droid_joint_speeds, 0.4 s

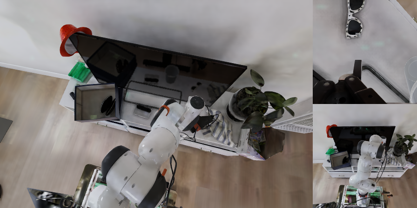R joints -17 19 -7 -119 3 141 -71, 540 -244 256, -1 -3 -100, -73 68 -2, 64. Camera 253 -111 1329, 30 8 -95, 27 -96 0

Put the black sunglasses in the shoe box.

[-0.11, 0.27, 0.01, 0.15, 0.08, 0.12, -0.06, 0.27]
